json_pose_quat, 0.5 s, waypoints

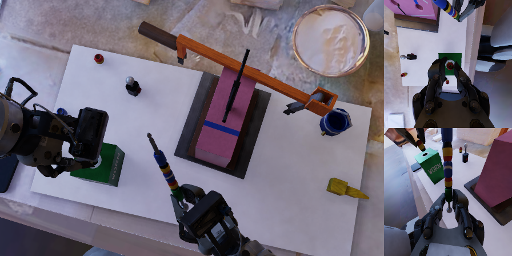R 249 61 72, 38 87 -31, 87 -45 -19, 17. L 251 217 147, 9 -56 -83, -98 -18 2, 15. Camera 222 25 864, 18 7 -98, 36 -93 0
{"right": {"position": [0.249, 0.061, 0.072], "rotation": [0.369, -0.716, -0.373, -0.459], "gripper": 0.017}, "left": {"position": [0.251, 0.217, 0.147], "rotation": [0.196, 0.737, -0.608, 0.221], "gripper": 0.015}}

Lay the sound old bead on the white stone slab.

{"right": {"gripper": 0.000}, "left": {"position": [0.323, 0.224, 0.134], "rotation": [0.204, 0.739, -0.615, 0.183], "gripper": 0.000}}
